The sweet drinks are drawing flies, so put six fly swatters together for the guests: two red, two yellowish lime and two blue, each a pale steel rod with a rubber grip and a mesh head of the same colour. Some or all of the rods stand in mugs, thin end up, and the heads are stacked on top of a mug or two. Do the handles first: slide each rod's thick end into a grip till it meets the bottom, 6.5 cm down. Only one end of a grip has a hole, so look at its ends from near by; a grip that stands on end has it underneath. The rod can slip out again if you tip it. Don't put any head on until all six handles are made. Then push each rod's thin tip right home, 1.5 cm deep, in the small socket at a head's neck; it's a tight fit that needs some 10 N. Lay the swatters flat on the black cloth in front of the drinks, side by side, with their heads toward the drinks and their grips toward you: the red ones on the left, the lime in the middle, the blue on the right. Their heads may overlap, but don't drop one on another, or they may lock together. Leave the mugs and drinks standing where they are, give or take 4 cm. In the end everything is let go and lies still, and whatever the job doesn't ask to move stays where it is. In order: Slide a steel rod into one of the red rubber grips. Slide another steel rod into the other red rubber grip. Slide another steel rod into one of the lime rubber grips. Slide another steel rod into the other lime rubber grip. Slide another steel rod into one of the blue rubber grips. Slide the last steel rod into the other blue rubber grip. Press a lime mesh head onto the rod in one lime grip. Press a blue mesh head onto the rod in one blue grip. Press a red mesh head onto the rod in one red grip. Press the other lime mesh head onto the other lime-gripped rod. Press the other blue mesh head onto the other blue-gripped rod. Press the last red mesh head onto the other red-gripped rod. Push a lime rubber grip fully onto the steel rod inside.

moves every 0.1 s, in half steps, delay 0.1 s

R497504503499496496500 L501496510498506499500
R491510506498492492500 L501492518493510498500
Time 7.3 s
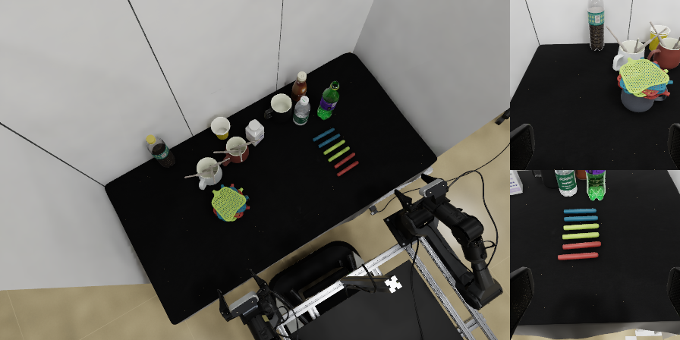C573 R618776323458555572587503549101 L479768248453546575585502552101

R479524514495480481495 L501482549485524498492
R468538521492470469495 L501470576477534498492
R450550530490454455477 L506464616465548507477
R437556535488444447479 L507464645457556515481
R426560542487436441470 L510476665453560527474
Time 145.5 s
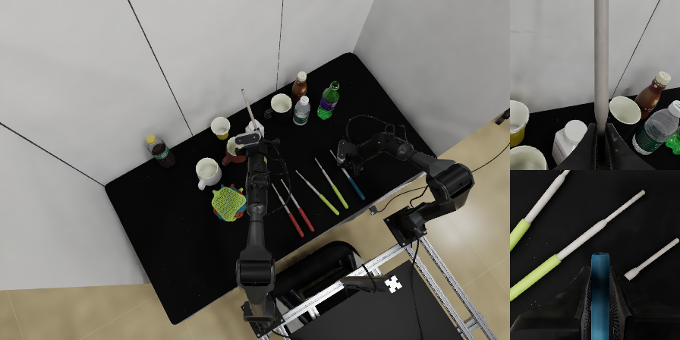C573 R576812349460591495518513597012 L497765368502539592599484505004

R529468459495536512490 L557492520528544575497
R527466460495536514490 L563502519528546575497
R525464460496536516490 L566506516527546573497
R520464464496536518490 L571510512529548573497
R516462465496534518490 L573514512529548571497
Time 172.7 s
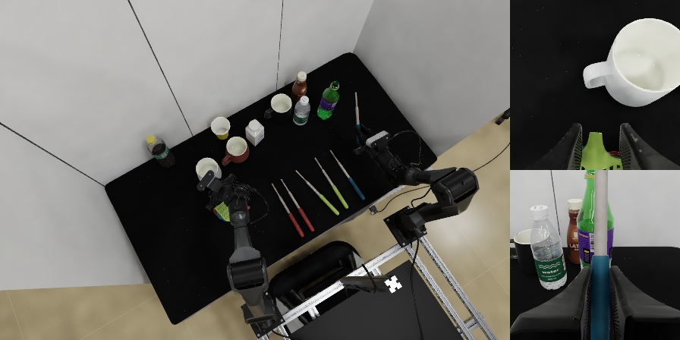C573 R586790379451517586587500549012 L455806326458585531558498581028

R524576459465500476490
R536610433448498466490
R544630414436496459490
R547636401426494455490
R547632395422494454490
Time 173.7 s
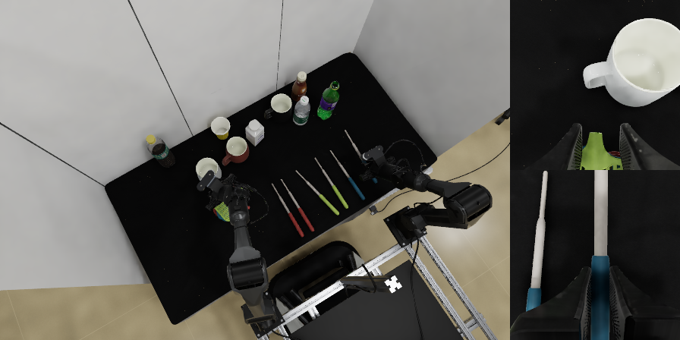C573 R599824353476589540586501551012 L455806326458585531558498581028

R525562469466504480490
R515552479481502490490
R509542487490500494490
R504530493
R506524490495500497490
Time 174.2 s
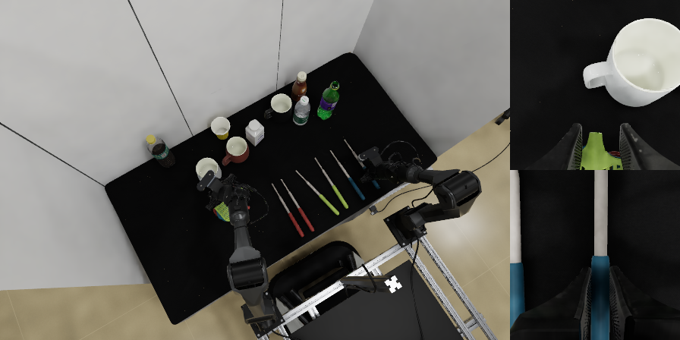C573 R601832351483594529586501550012 L455806326458585531558498581028

R509520485493500496490
R510518483493500496490
R510516483493500496490
R510516483493502496490
R510516483493502496490
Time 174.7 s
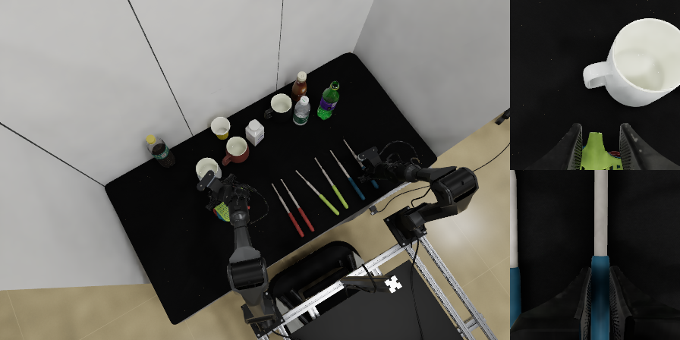C573 R601833352483594529586501550012 L455806326458585531558498581028

R510514483493500496490
R507510488495500497515
R504506493498500499515
R503504495498500499512
R501502498
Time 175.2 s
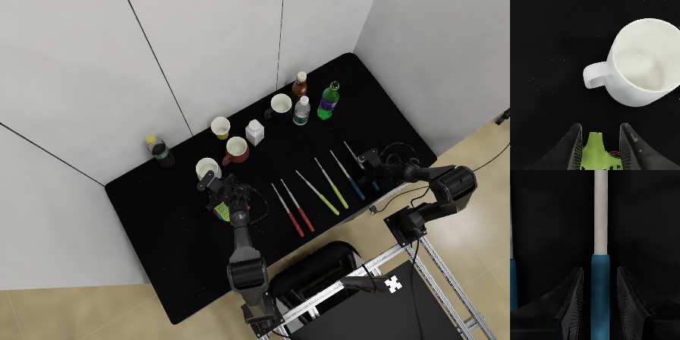C573 R602835350484595527587501550026 L455806326458585531558498581028

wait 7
R501496498
R501492498
R495462497503498503500
R487434497508498506500
R433420497526490528500
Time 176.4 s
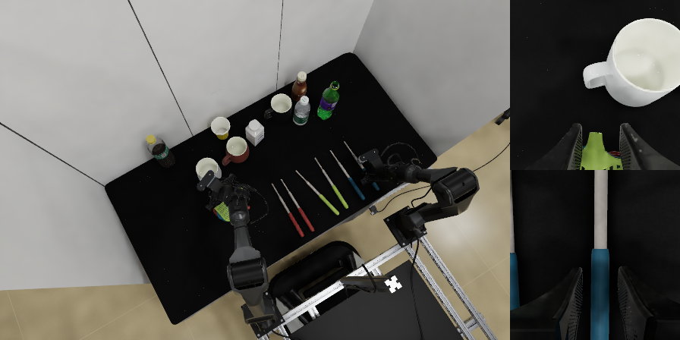C573 R603831349484595526587501550026 L455806326458585531558498581028

R385424497541486545500
R364440500544488550500
R396458506536496536500
R396464513537502532500
R397484508536510520500
